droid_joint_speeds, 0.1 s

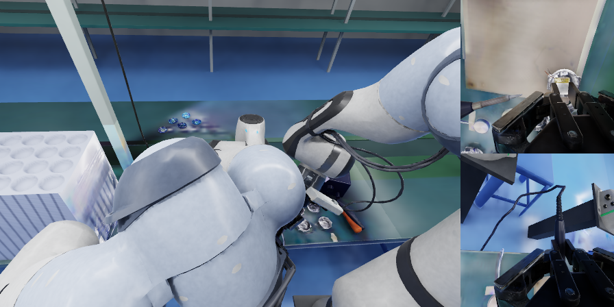R joints 11 0 -7 -155 35 112 -39, 219 -158 94, -58 49 -65, -6 77 64, 16. L joints 79 -49 -119 -119 -61 129 71, 422 -80 29, -1 -1 -100, 96 27 -1, 20. Camera -87 10 742, 71 -4 -70, -2 -100 4

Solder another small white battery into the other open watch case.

[0.00, 0.00, 0.00, 0.01, 0.00, 0.00, 0.00, 1.00, 0.01, 0.01, -0.01, 0.00, 0.02, 0.01, -0.01, 1.00]
